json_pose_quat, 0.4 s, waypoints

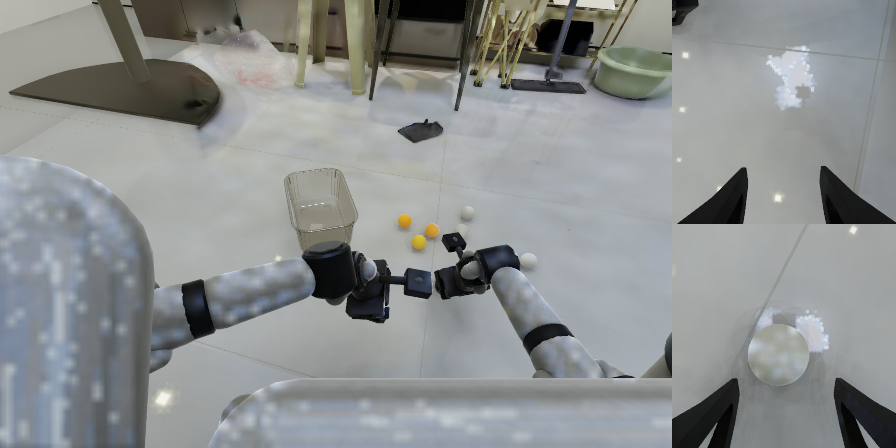R 528 -226 39, 40 8 -91, 21 -98 1, 60. L 388 -26 175, 6 -35 -94, -98 14 -11, 45. Base. Camera 63 58 744, 69 0 -72, 0 -100 0
{"right": {"position": [0.528, -0.226, 0.039], "rotation": [0.019, -0.972, -0.102, -0.210], "gripper": 0.060}, "left": {"position": [0.388, -0.026, 0.175], "rotation": [0.094, 0.637, -0.749, 0.154], "gripper": 0.045}, "base": [0.000, 0.000, 0.000]}

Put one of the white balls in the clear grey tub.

{"right": {"position": [0.541, -0.217, 0.015], "rotation": [0.023, -0.971, -0.107, -0.214], "gripper": 0.055}, "left": {"rotation": [0.094, 0.638, -0.749, 0.154]}}
